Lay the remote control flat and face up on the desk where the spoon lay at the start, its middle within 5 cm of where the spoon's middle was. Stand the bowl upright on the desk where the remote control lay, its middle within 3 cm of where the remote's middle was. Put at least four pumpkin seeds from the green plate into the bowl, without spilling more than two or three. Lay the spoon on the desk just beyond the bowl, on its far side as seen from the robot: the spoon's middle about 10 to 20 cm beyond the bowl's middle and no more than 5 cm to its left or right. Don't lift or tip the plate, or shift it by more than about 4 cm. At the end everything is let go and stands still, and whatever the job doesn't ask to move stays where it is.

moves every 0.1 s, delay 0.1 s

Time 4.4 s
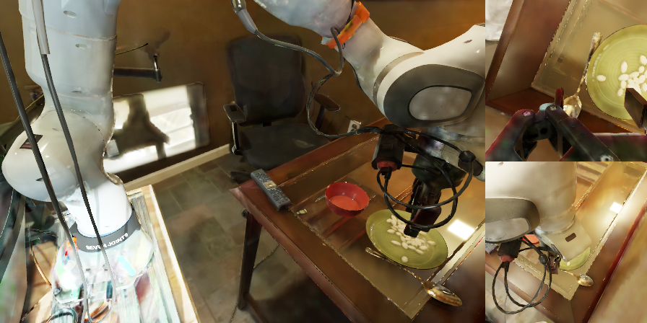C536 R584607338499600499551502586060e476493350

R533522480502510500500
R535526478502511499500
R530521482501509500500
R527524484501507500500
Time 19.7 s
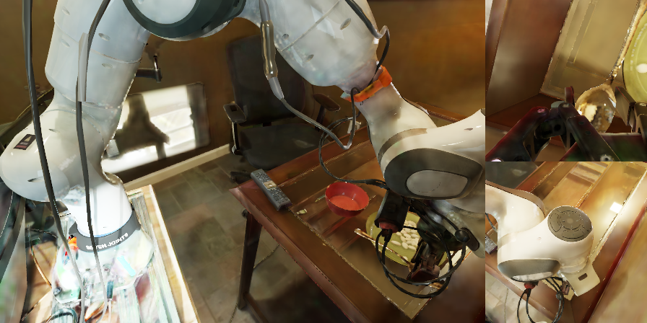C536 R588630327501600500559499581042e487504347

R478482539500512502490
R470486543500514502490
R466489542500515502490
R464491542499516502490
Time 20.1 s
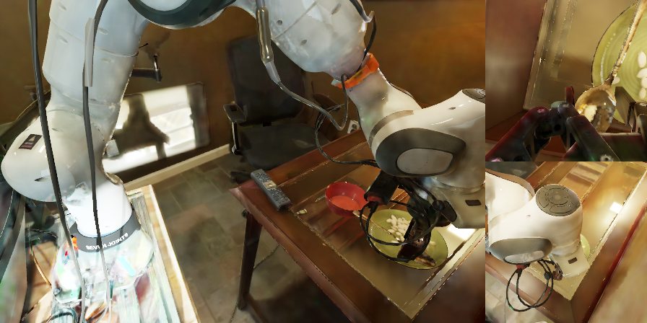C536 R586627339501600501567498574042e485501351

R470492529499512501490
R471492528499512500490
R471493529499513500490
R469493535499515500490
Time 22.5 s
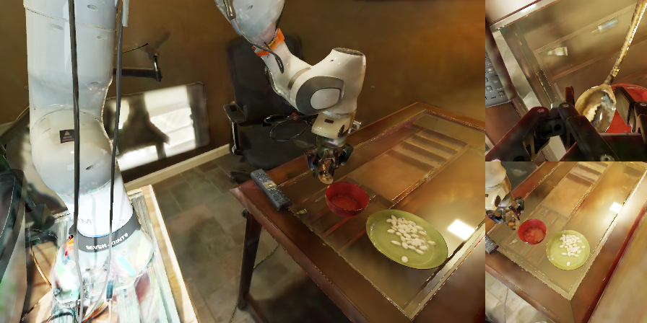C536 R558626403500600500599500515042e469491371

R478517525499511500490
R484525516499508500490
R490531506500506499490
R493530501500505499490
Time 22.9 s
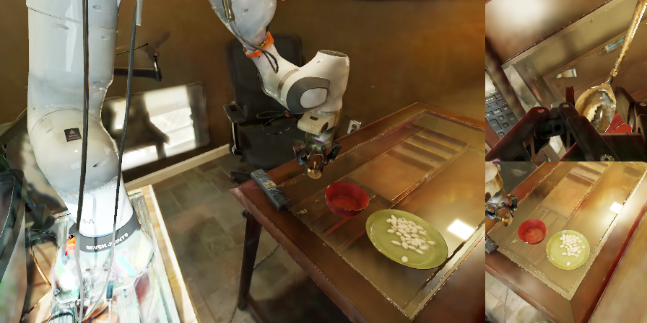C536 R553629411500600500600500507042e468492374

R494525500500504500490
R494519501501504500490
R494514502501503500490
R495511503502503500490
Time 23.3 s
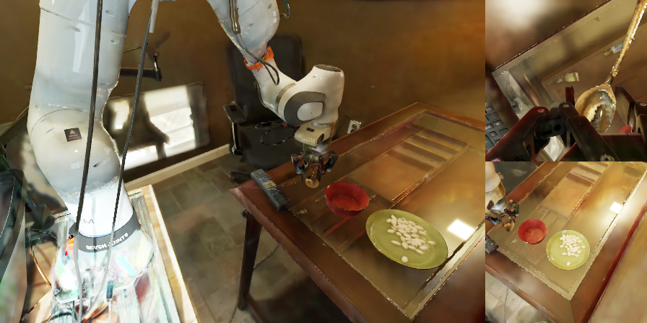C536 R553638411500600498600500506042e471496377

R495507503502503500490
R495507503502503501490
R495508502502503501490
R496509503502503501490
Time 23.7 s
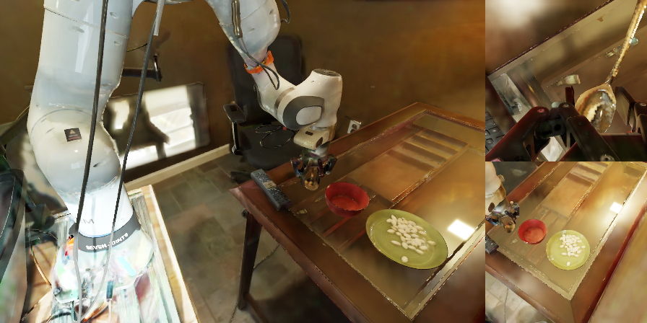C536 R553641411501600498600499506042e472497378

R497509503502503500490
R497507503502503500490
R497504503502503500490
R497502503502503501490
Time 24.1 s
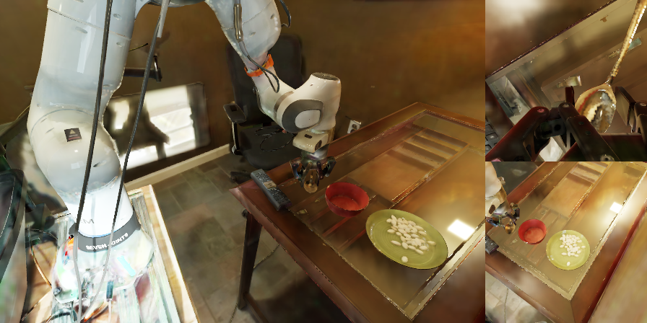C536 R552643411501600498600499506042e473498379

R497501502502503501490
R497500502502503501490
R497500502502503501490
R497500502502502501518
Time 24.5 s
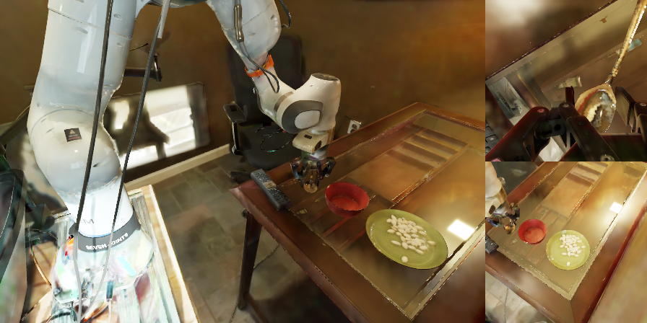C536 R552643411501600499600499505042e473498379

R498500501501502500518
R498500500501501500518
R499500500500500500510
hold
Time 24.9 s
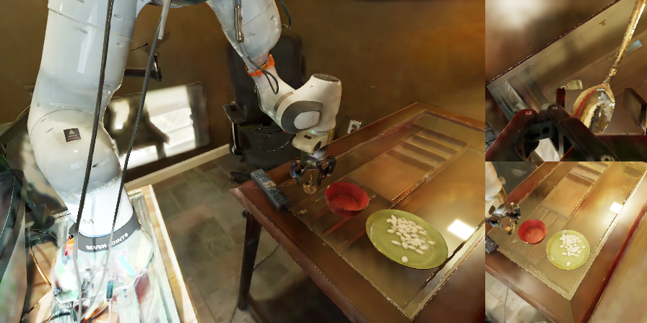C536 R552643411500600500600500503059e474498379

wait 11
R500490500
R499480500
R496462500
R491446499500497500500
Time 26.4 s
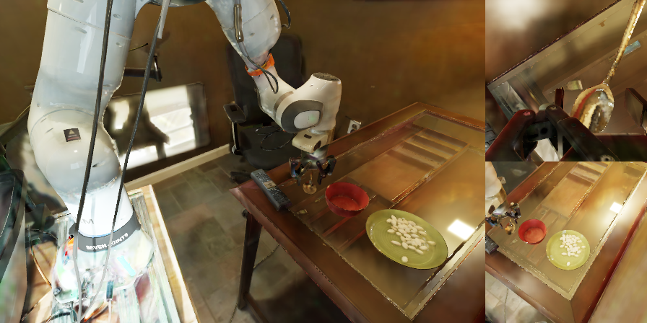C536 R552642412501600501600499503060e472497378

R475447497499493501506
R461454495498489501506
R453466493498487502506
R446478493498484502507
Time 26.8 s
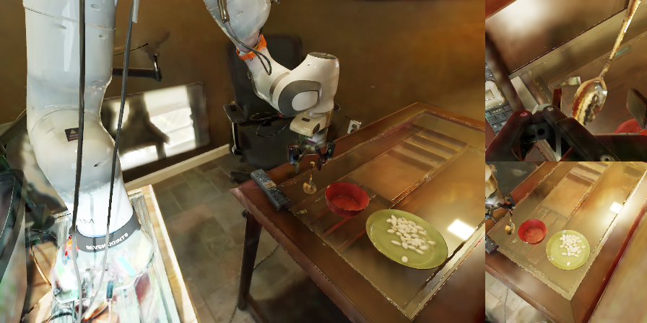C536 R549630414502600502600498509065e465490374

R444485492498483502505
R446489493498482501500
R462490494499487501500
R468491496500489500505
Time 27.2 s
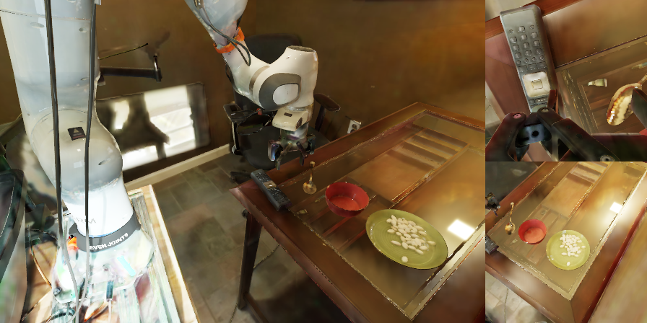C536 R534627414500600500597500524071e457485369

R474491496500489499505
R475492497500490499500
R477492497500490499500
R480492498500492499500
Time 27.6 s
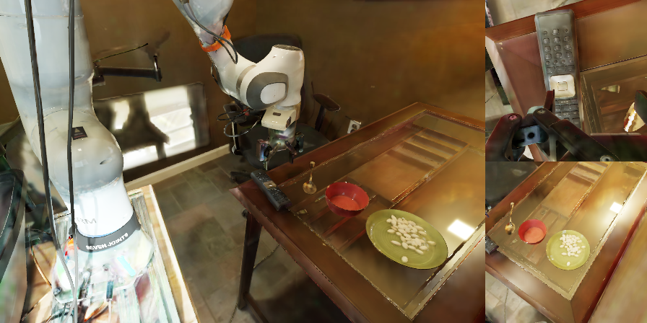C536 R526626413499600500594501533076e453482367

R486493498500494499500
R489493498500494499500
R490494498500494499500
R490494498500494499500
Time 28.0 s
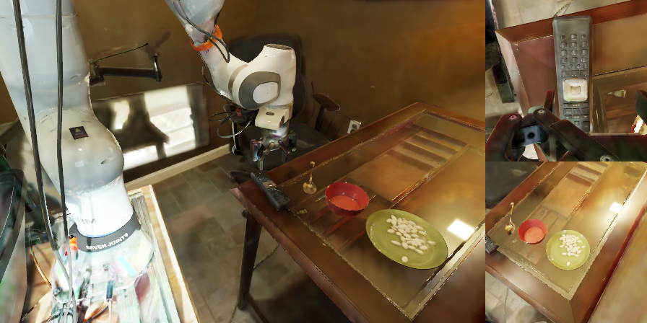C536 R521625414499600500593501538076e450481365

R490494498500495499500
R490493499500495499500
R493493499500496499500
R495494499500496499500
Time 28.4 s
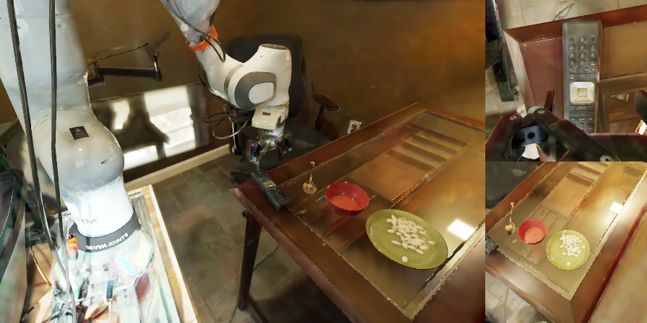C536 R519625414499600500591501541076e449481364

R498494498500497499500
R499495498
R500495498
R500495498
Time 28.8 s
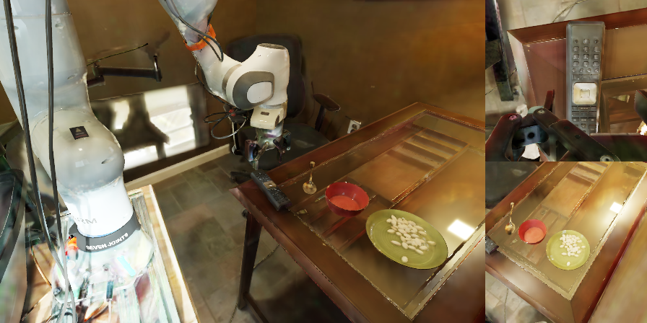C536 R518625414499600500591500542076e448480363

R500496498
R500497498
R500498499
hold
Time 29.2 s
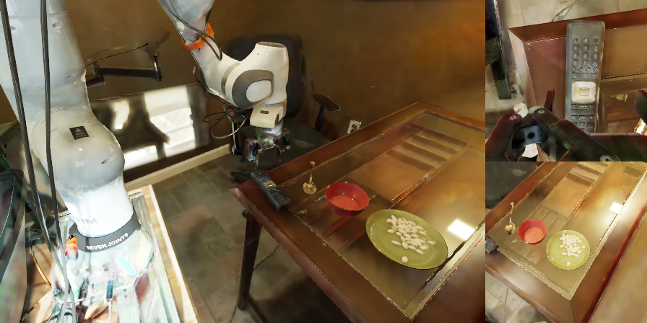C536 R518624413500600501590499544076e447480363

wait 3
R499509499
R497517500
R496530501
R497542503
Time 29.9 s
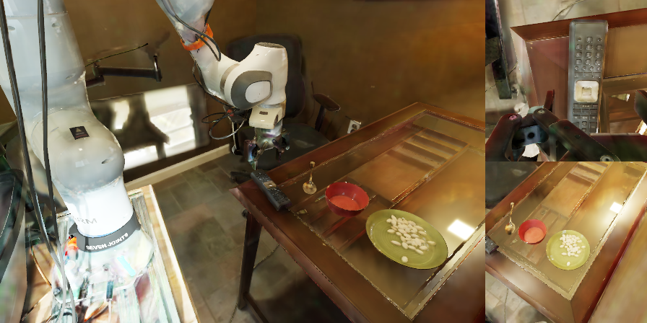C536 R517625413500600500590500544076e448480363

R499545503
R501544504
R503537505
R503530506
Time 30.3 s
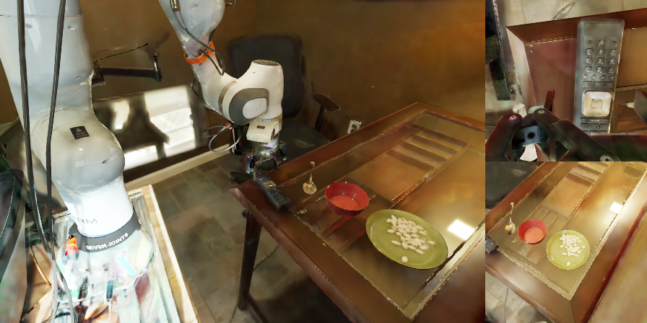C536 R515635412501600499590500545076e453483368

R504525508
R505522509
R505517509
R505513509
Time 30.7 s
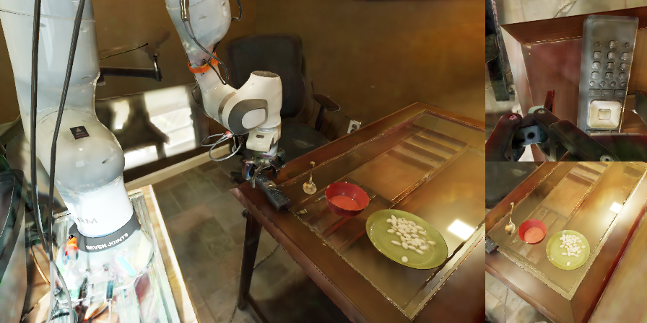C536 R515641411501600499589500545076e457485372

R505510509
R505508510
R504507509501501501460
R504506508501501501460
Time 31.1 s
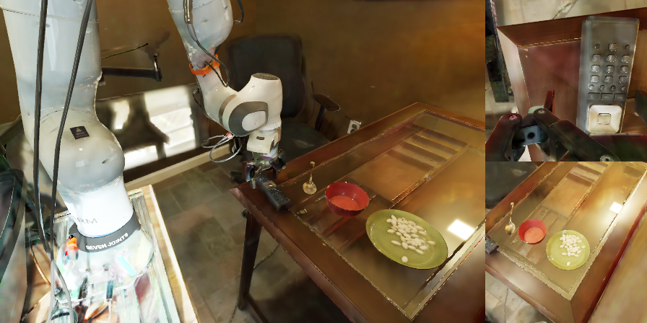C536 R515642412501600499590500545075e458486373

R503505504500501501460
R502504501500500500460
R501502499500500500460
R500501498500500500460
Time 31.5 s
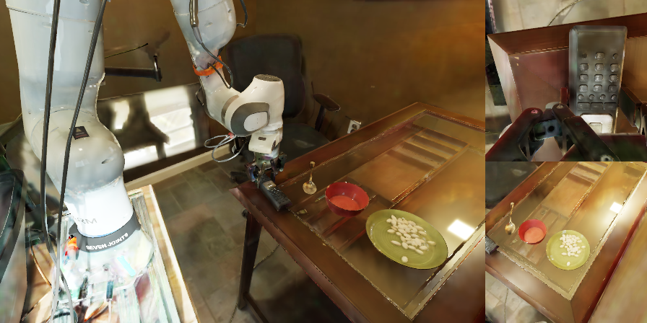C536 R516643414500600500590500544051e459487374

R499501498500500500460
R499501498500500500460
R499501498
R499501498
R499501498
R499501498
R499491499
R498481499
R498465499
R498449499
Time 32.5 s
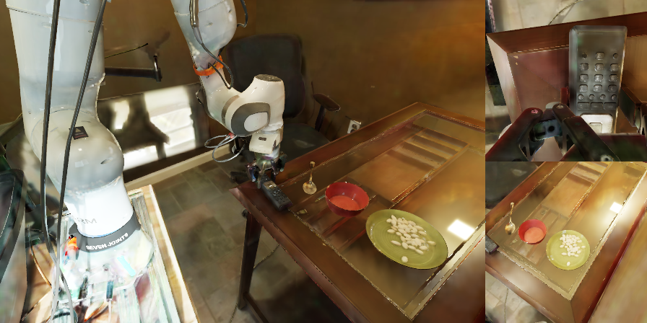C536 R517643414500600500590500544050e459487374

R498443498
R497444497
R496457495
R495471493
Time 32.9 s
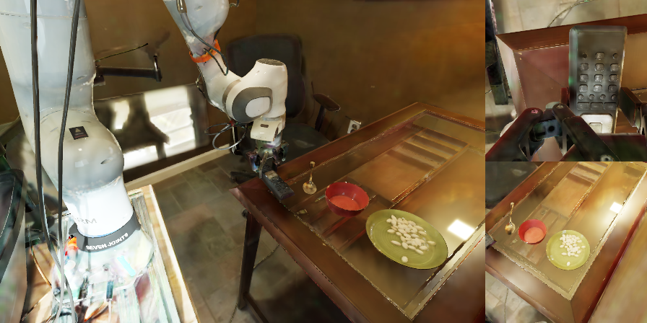C536 R518632415500600502590499544050e453483369

R493482492
R493488492
R493489492
R494488493
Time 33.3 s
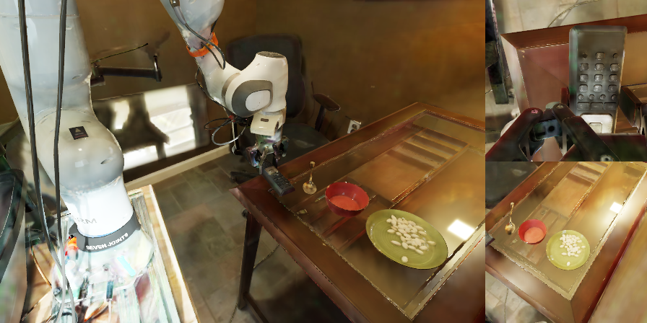C536 R518629415500600502590499544050e451482366

R495488495
R496490498
R496494500
R498498500
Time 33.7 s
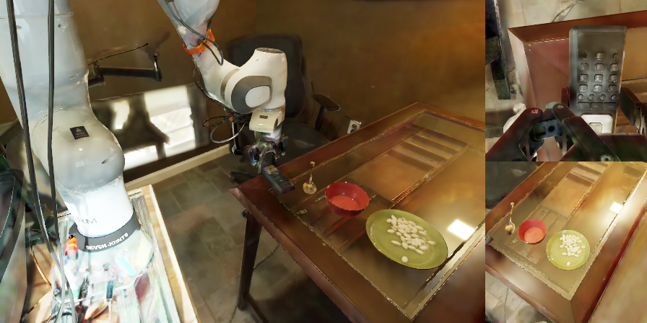C536 R517627413500600500590500544050e449481364

hold
R501502500
R502502501
R502502501
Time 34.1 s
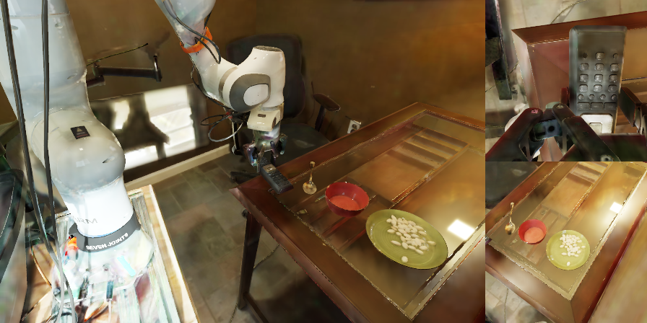C536 R516626413500600500590500544050e448480363

R502502501
R508502493500497500490
R514502485500494500490
R523502474500490500490
R529502466500486500490
R531502466500486500490
R533501465500485500490
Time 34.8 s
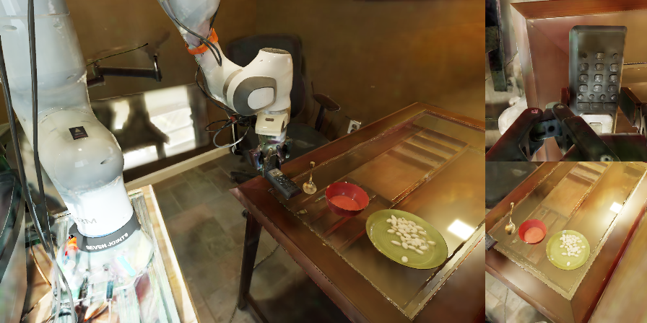C536 R520626406500600500586500551050e449480362

R534501466500484500490
R535502465500483501490
R527503475500487501490
R527504475500487501490
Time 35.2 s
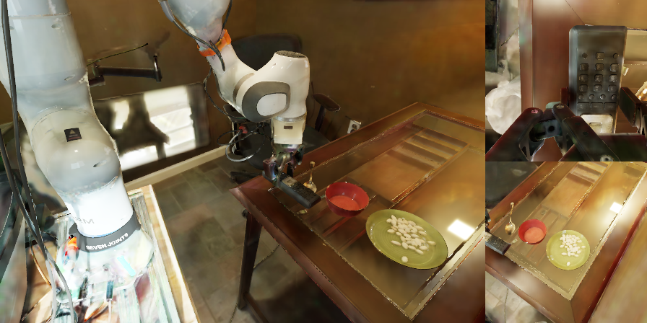C536 R529625395501600500579499562050e450480360

R529504474501486501490
R533504469501485501490
R527503476501489502490
R528504475501489502490
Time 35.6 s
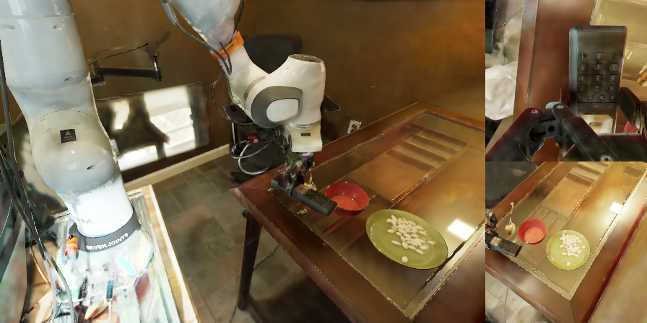C536 R535625386502600499570500571050e453481359

R529504474501487502490
R533504470502485502490
R527504477502489501490
R528504475502488501490
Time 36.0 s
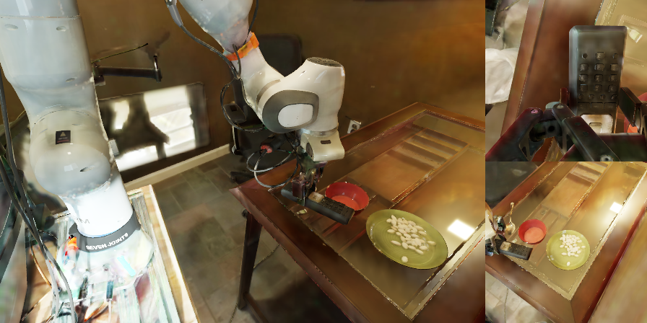C536 R542625377501600499562500579050e456482358

R529505474502487501490
R533505470502485502490
R537505465502485502490
R539505463501484501490
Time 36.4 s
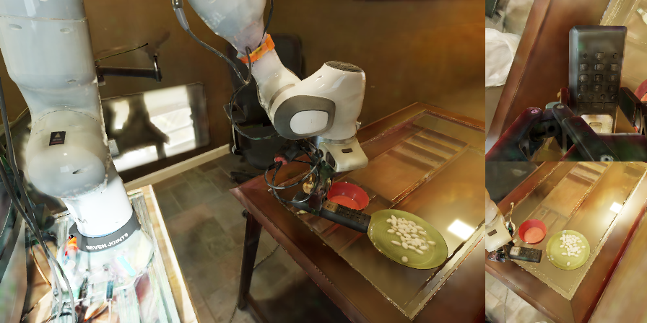C536 R548625368501600499552501586050e460484357

R539505463502484501490
R529506476502488501490
R529506477502488501490
R531506475502487501490
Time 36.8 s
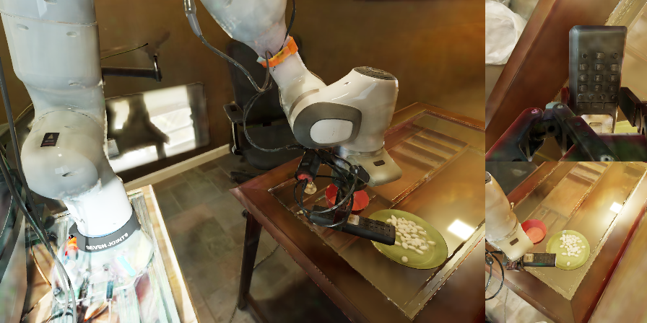C536 R557625356501600498540501592050e465486356

R535506470502485501490
R529506477503489501490
R530507475503488501490
R532507475503487501490
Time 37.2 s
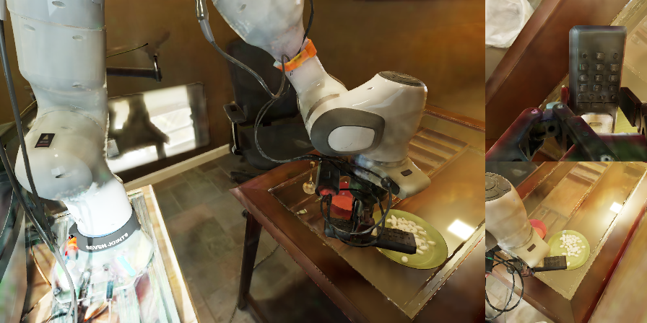C536 R563624347500600498529502596050e469488354

R536507471503485501490
R530507479503488501490
R531508478503488501490
R533509476504487501490
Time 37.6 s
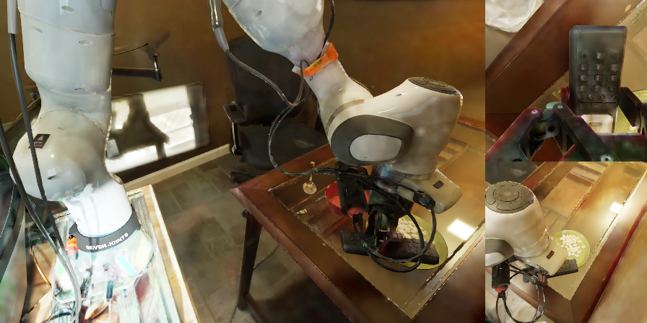C536 R570624338500600497518503598050e473491352

R537509472504485500490
R537519470504485500490
R535529472504486500490
R531534479504488500490
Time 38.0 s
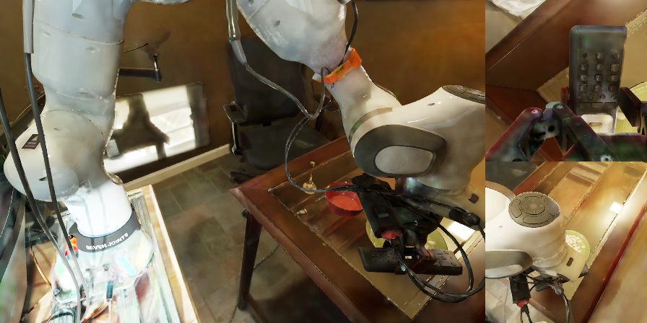C536 R577625329500600497505503600050e479496350

R524538490504492500490
R519537498504495500490
R515533503504497499490
R514525504504498498490
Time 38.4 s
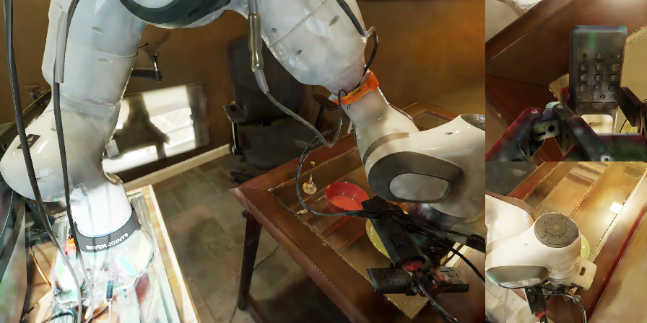C536 R580633324498600497499503600050e485502348

R514522503504498497490
R513519502504498497490
R513518501504498497490
R512516501504498497490
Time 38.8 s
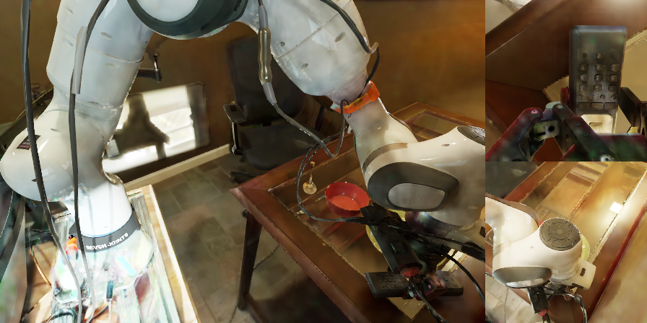C536 R580638324497600497498503600051e488504348

R512516502504499497490
R512517502504499497490
R512518502504499496490
R512518502504499496490
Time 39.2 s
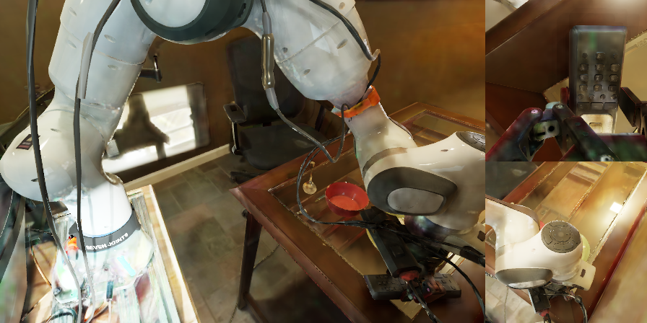C536 R580639324496600497498503600051e489506348

R512515501504499497490
R511513501504499497490
R512510502504498497490
R511509502504498497490
